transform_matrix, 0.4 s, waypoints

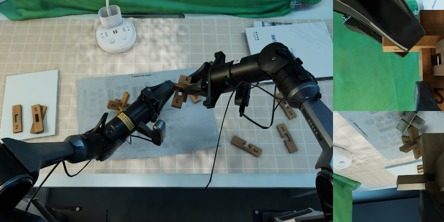R 316 -55 212, 13 72 -68, -97 24 7, 25. L 317 0 187, 70 -71 -6, -5 3 -100, 24. Camera -21 -4 855, 38 1 -92, 2 -100 0
right matrix: -0.209 -0.970 0.127 0.316 -0.652 0.235 0.720 -0.055 -0.728 0.068 -0.682 0.212; gripper: 0.025
left matrix: -0.712 -0.050 0.700 0.317 -0.702 0.033 -0.711 0.000 0.012 -0.998 -0.058 0.187; gripper: 0.024

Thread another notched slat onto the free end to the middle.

right matrix: -0.213 -0.969 0.123 0.319 -0.642 0.234 0.731 -0.038 -0.737 0.077 -0.672 0.210; gripper: 0.000
left matrix: -0.715 -0.047 0.698 0.316 -0.699 0.032 -0.714 -0.002 0.012 -0.998 -0.056 0.188; gripper: 0.000
